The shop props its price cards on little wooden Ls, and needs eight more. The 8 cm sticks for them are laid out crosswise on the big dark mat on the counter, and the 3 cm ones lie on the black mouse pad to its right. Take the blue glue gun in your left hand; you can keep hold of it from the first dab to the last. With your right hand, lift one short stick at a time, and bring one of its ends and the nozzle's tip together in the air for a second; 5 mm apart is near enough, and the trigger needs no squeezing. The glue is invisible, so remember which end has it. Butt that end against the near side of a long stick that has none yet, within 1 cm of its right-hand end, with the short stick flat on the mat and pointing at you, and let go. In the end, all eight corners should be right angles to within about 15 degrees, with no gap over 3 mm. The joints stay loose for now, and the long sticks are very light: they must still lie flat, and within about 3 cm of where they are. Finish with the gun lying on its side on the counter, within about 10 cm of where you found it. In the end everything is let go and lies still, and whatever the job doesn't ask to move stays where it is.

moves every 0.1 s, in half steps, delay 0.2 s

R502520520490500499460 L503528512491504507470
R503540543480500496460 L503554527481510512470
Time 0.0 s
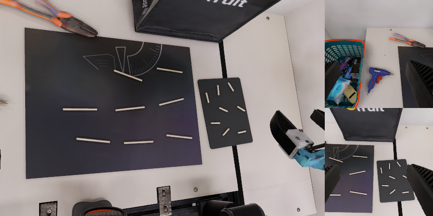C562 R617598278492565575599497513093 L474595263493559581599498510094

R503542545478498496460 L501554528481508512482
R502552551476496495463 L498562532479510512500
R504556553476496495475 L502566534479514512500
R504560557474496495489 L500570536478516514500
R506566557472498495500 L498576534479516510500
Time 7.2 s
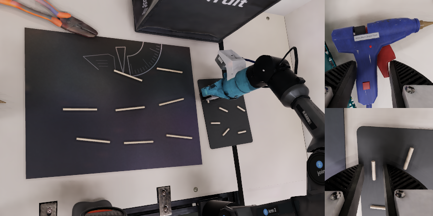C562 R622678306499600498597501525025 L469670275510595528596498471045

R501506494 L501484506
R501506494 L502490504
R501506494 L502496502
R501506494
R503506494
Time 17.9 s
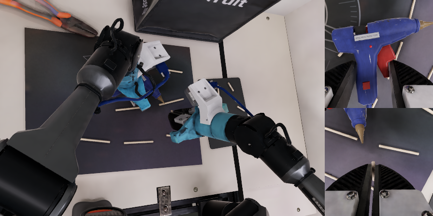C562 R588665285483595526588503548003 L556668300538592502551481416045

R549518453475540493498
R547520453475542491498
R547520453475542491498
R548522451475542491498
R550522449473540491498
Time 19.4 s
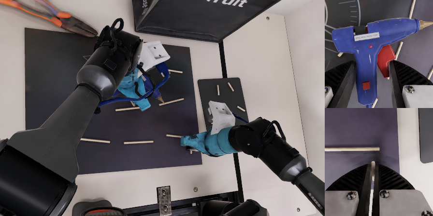C562 R606676268501600499600499497003 L556668300538592502551481416045

R503516494
R503512494
R503508494
R503508494
R503508494
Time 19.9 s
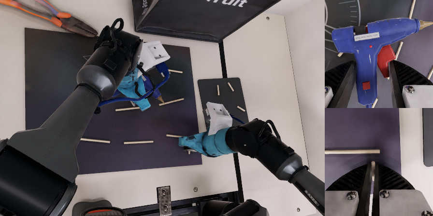C562 R606678268500600499600500497003 L556668300538592502551481416045

R503508494
R503506494
R501506494
R501504494
R503504494
R503504494
R501504494
R501504494
R500504496
R503504494
R501504494
R502500498
R502496500
R504498504
R505498509
R505498513
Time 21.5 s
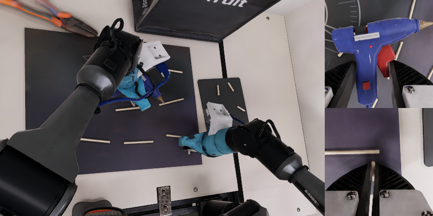C562 R606678268500600499600500496003 L556668300538592502551481416045

R504498515
R502498514
R501498512
R499498510
R499498506
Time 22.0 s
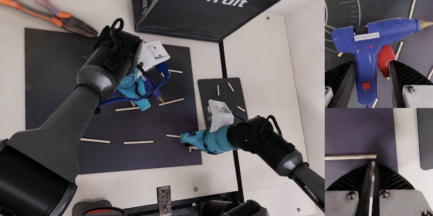C562 R607678270500600498600500495003 L556668300538592502551481416045

R499498506
R499498506
R500498504
R500498504
hold
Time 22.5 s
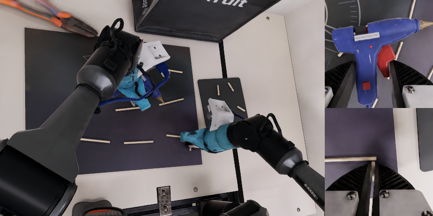C562 R607678270500600498600500495003 L556668300538592502551481416045

hold
hold
R500498500500500500514
R500498500500500500510
R500498500500500500506
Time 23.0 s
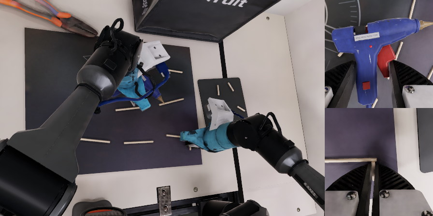C562 R607678271500600498600500496005 L556668300538592502551481416045

hold
hold
hold
R507474507500500500512
R515448512500500500512
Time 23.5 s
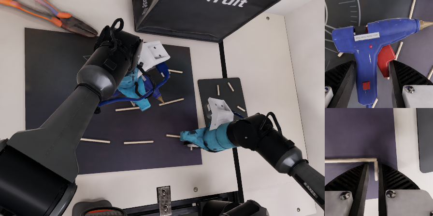C562 R607678271500600498600500496012 L556668300538592502551481416045

R519452514500484500508
R521468510500468500500
R519484508500456500500
R519490508500452502500
R519492510502450502500
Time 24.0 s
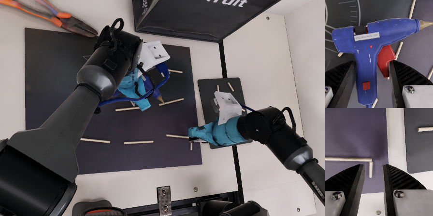C562 R610672274500600498600500509023 L556668300538592502551481416045

R517494512502450500500
R517494512500450500500
R517494512500452500500
R517496512498450500500
R517498510498450500500
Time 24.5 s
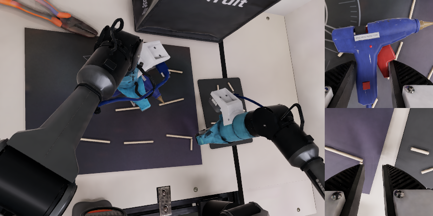C562 R613671277500600499591500542023 L556668300538592502551481416045

R517498508498450500500
R519498508498450500500
R519498508498450500500
R517498510498450500500
R517498510498450500500
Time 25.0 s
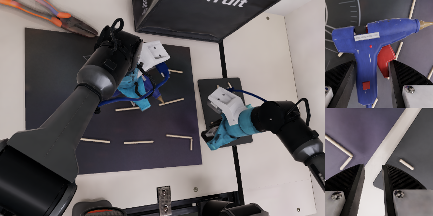C562 R617670279500600499570501571023 L556668300538592502551481416045

R517498510498452500500
R517500508498452500500
R517500508498450500500
R517498508498450500500
R517498510498450500500
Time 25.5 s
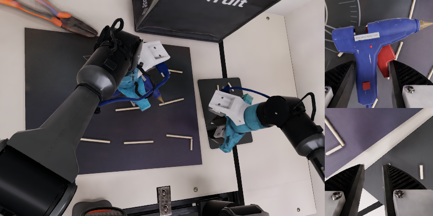C562 R621670282500600499542501591023 L556668300538592502551481416045

R517498510498450500500
R517498508496450502500
R517498508496450502500
R517498508498450500500
R517498508498466500500
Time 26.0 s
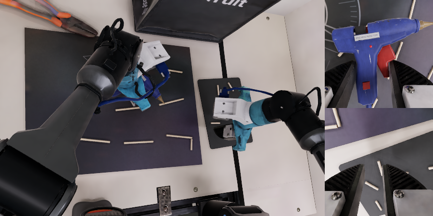C562 R625669285500600499508501600023 L556668300538592502551481416045

R517500508498482500500
R515500508498494502500
R513500506
R513498506
R511498505496498500500
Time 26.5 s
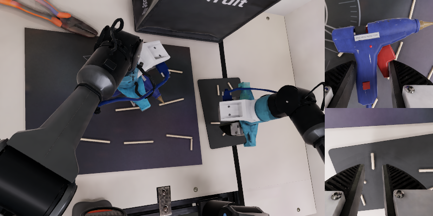C562 R629669288501600500493500600023 L556668300538592502551481416045

R508500503
R504500498
R502500496
R501500494
R499500494
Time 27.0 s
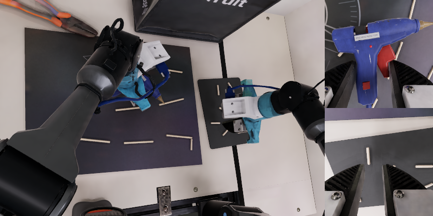C562 R630669289501600499492501600023 L556668300538592502551481416045

R499502494
R499502494
R498500496
R500500496
hold
hold
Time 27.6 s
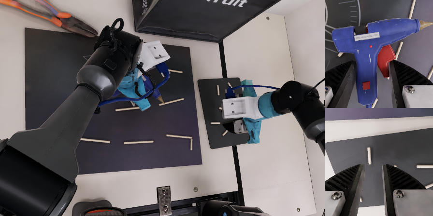C562 R630669289500600498492502600023 L556668300538592502551481416045

R500522496502500502491
R501542492502500502491
R503554490502500500494
R501554494
R500540496
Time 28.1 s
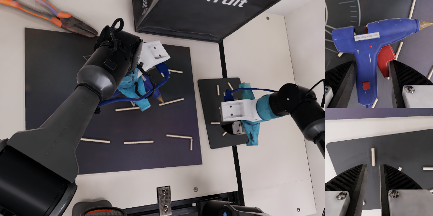C562 R631673287500600497492503600016 L556668300538592502551481416045

R500530498
R500518498
R500512500
R500510498
R500510498
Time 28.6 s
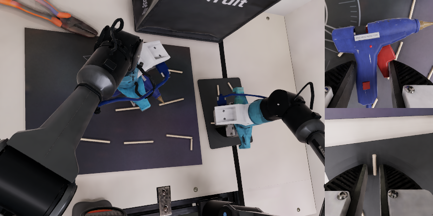C562 R631678286500600498492502600015 L556668300538592502551481416045

R500510498500500500485
R500510498500500500485
R500508500500500500495
R500508500
R500508500
R500508500
